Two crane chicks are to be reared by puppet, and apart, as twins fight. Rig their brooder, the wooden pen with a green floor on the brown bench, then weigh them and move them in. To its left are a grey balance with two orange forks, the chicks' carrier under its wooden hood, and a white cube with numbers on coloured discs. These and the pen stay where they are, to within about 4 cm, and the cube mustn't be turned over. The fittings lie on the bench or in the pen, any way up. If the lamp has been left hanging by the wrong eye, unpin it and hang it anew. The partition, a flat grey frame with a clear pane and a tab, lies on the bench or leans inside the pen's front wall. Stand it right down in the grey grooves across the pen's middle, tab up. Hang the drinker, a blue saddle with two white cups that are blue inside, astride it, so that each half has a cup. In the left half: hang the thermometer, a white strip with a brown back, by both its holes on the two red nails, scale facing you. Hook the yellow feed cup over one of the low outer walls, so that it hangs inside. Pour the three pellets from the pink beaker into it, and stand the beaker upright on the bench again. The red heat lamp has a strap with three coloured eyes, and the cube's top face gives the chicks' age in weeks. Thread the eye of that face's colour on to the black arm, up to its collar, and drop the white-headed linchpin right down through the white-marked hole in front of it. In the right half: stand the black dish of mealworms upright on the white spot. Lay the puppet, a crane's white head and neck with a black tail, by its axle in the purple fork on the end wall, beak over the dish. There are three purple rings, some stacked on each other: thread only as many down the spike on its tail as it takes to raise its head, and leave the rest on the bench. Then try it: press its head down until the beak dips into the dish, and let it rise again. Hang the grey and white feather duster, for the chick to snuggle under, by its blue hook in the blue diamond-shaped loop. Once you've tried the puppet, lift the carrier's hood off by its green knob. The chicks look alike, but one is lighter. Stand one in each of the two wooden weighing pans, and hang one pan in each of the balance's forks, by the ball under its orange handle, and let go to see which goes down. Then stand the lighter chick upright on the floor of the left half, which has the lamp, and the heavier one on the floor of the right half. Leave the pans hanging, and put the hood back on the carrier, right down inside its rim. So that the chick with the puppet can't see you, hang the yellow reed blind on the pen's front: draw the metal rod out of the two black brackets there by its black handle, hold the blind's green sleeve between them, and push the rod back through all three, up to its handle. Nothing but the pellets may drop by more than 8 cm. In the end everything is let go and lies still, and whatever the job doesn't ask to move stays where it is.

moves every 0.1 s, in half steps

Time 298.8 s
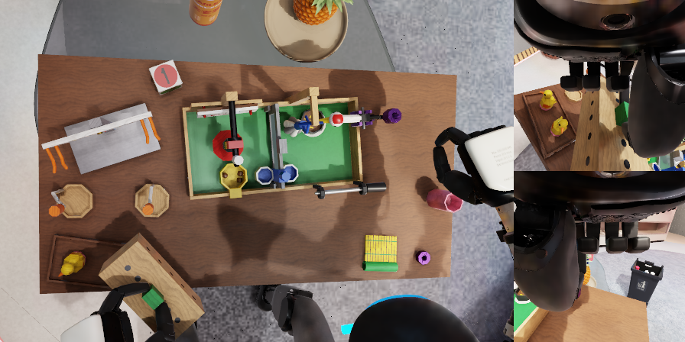C601 R613675249489591540521542411000e621636165 L493664194551573545437496577025e477583141

L562526495498524504490e493530486
L566534497498526502490
L570536496496528502490
L570538498496528500490
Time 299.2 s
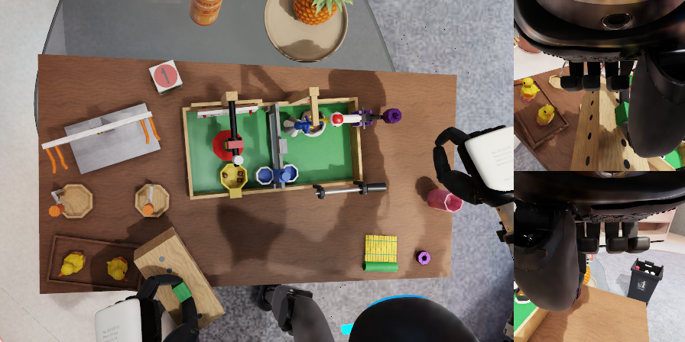C601 R613675249489591540521542411000e621636165 L504669194556575537450495586025e475591139

L572542502494528498490
L570542506496528498490
L568542507494528496490
L569542509494528494490
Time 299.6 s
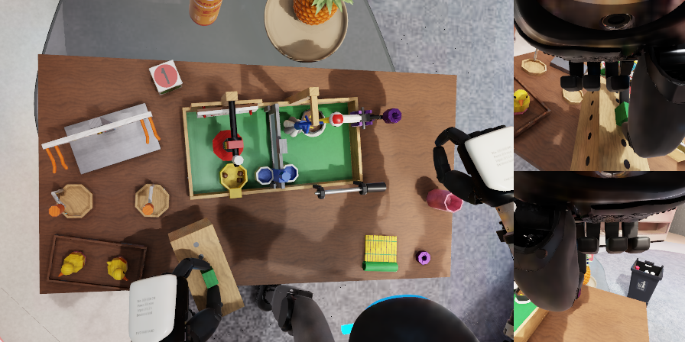C601 R613675249489591540521542411000e621636165 L515677197562575525466496594025e472603140

L565538513496528494490
L555534511496524494490
L536524504496516496490
L530516506496512494490
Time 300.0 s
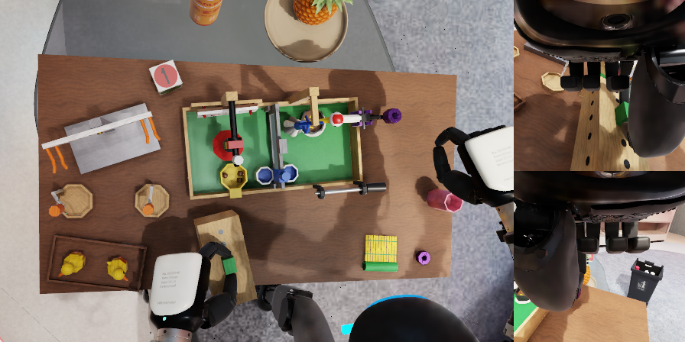C601 R613675249489591540521542411000e621636165 L523683199565574515478499598025e470614144

L531512510498512494490e504532506
L533510512500512492490e504534508
L524506509500510494490
L522502507502510494490
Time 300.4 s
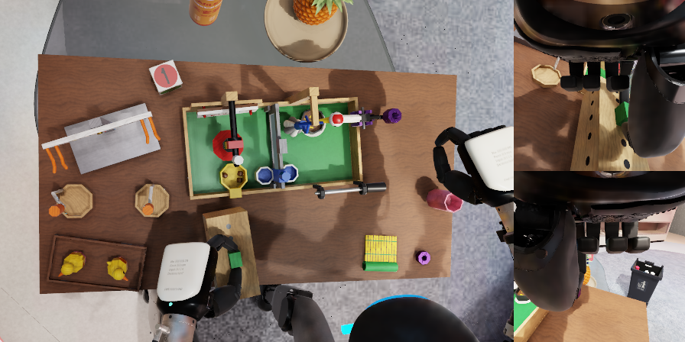C601 R613675249489591540521542411000e621636165 L526686201567573510484501599025e471618146

L524498509502508494490
L527498511502508492490
L525498511502508492490
L523498511502508494490
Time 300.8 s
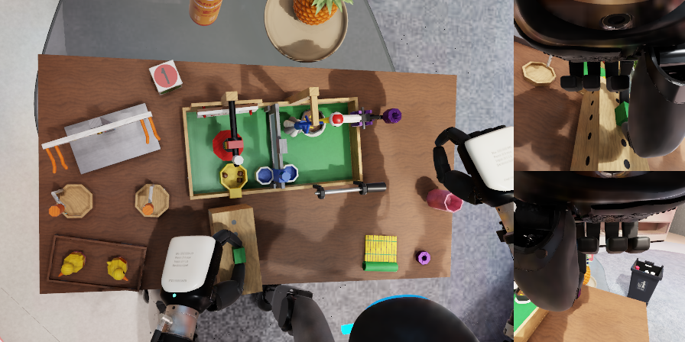C601 R613675249489591540521542411000e621636165 L528688202568573507488501599025e471621147

L522494509502506492490
L520492505502504492490
L514490505502502494490
L516488505502502494490
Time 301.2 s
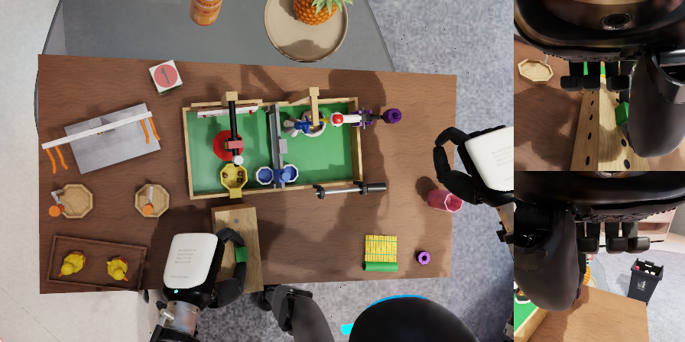C601 R613675249489591540521542411000e621636165 L529689203569572506490502599025e471622148

L516486505502502494490
L514486505504502494490
L512488503502502494490
L508492504
